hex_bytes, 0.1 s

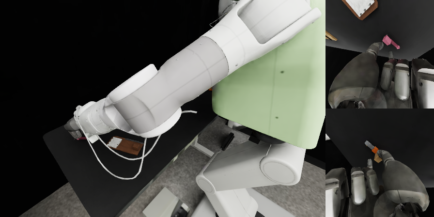R 389 509 1056, 27 96 -2, -11 1 -99, 31, tips -47 -76 198, -44 -115 198, -24 -79 96, -4 -83 91, 16 -88 80. L -350 493 514, -8 96 26, -99 -10 6, 29, tips -45 75 197, -44 112 197, -25 76 99, -5 79 94, 14 82 85. Camera 564, 0 57 82, 100 0 0

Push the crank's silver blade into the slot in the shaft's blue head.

80380580F8008008009EF800800800800800800800800800800800800800800800800800800800800800AAF800800800800800800800800800800800800800800800
